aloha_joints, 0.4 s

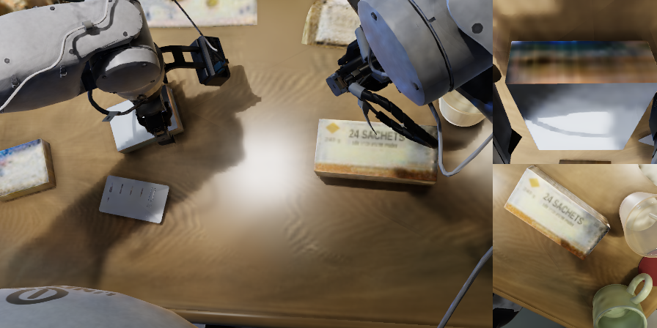R joints -23 -25 32 -125 -15 23 83, 376 -207 273, 29 18 -94, 55 -84 1, 119. L joints 12 -75 21 -68 15 -9 -67, 395 135 19, -6 16 -99, -93 -36 -1, 87. Camera 146 -200 851, 19 22 -96, 4 -98 -21
[0.205, -1.300, 0.368, -1.194, 0.270, -0.158, -1.163, 0.72, -0.396, -0.443, 0.558, -2.186, -0.267, 0.410, 1.454, 0.99]

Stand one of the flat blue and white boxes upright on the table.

[0.207, -1.303, 0.370, -1.191, 0.273, -0.158, -1.160, 0.65, -0.367, -0.517, 0.369, -2.164, -0.300, 0.295, 1.387, 0.93]
